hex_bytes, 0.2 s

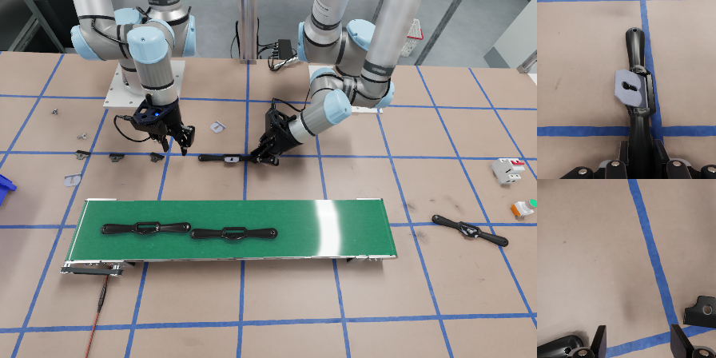R -238 655 469, -1 98 -20, -97 4 24, 55. L -2 688 478, -67 74 -2, -2 0 100, 24. Camera 706, 5 86 50, 100 -6 0

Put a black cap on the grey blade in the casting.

86A9088237BE74887B5FC800800800800800800FF3
